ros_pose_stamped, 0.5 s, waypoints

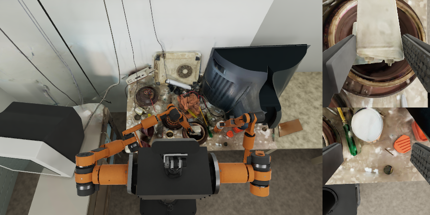R 375 -407 192, 26 -1 -97, -3 -100 0, 73. L 396 -184 96, -11 -52 -85, -98 -9 19, 49. Camera -143 45 1460, 47 0 -88, -1 -100 -1
right_pose: {position: {x: 0.3750, y: -0.4075, z: 0.1924}, orientation: {x: 0.991, y: -0.016, z: 0.130, w: 0.001}}
right_gripper: {position: 0.0726}
left_pose: {position: {x: 0.3958, y: -0.1839, z: 0.0960}, orientation: {x: 0.727, y: -0.628, z: 0.133, w: 0.243}}
left_gripper: {position: 0.0492}

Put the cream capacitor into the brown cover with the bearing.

right_pose: {position: {x: 0.3749, y: -0.4074, z: 0.1923}, orientation: {x: 0.991, y: -0.016, z: 0.130, w: 0.001}}
left_pose: {position: {x: 0.3961, y: -0.1830, z: 0.0829}, orientation: {x: 0.729, y: -0.626, z: 0.133, w: 0.241}}
left_gripper: {position: 0.0435}
